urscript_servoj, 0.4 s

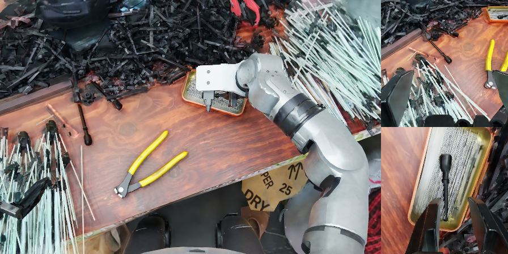R joints -73 -31 65 32 7 31 53, 376 -67 56, 24 24 -94, 97 2 25, 28. L joints 18 39 70 -47 -16 73 -79, 165 277 183, 76 -31 -58, -35 -93 4, 81. Camera 74 2 738, 30 1 -95, 2 -100 0
servoj([-1.2813, -0.5409, 1.1338, 0.5555, 0.1177, 0.5452, 0.9206]) # right
rq_move(168) # right
servoj([0.3131, 0.6742, 1.2137, -0.8174, -0.2831, 1.2720, -1.3866]) # left
rq_move(0) # left

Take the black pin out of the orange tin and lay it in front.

servoj([-1.2403, -0.4702, 1.1475, 0.6962, 0.1015, 0.4513, 0.8709]) # right
rq_move(177) # right
